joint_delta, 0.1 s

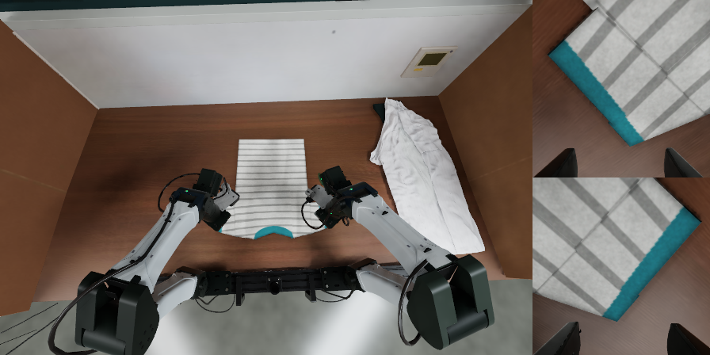R joints 17 79 43 -53 -1 -22, 200 -182 73, 2 3 -100, 64 -77 -1, 45. L joints -16 80 44 -53 2 26, 207 186 77, 3 -6 -100, -65 -76 3, 46. Camera 62 26 804, 37 -1 -93, -4 -100 -1

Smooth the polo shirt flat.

R491537547494511646501 L508544544497475364499
